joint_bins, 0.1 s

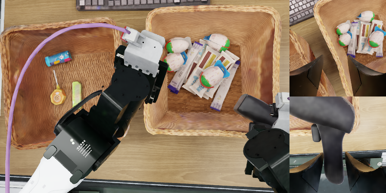R joints 37 71 81 -79 15 37, 200 -186 236, 40 -1 -92, -4 -100 -1, 40. L joints -40 92 86 -32 -15 -10, 370 52 241, 73 -29 -62, -37 -93 -1, 45. Camera 286 -11 855, 3 11 -99, 2 -99 -11

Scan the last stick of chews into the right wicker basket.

156 116 115 135 132 128 0 135 114 122 123 130 130 142
